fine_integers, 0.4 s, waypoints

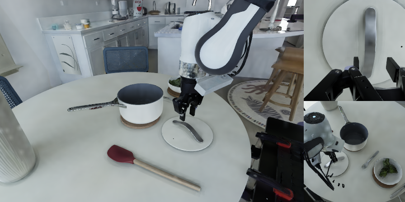R 457 13 82, 0 0 -100, 34 94 0, 48. Camera 281 493 445, 50 -70 -51, -82 -57 -2
45717,1307,8157,-5460,-30915,66,4774

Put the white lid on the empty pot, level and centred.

45280,1597,3084,-5409,-30877,64,4818
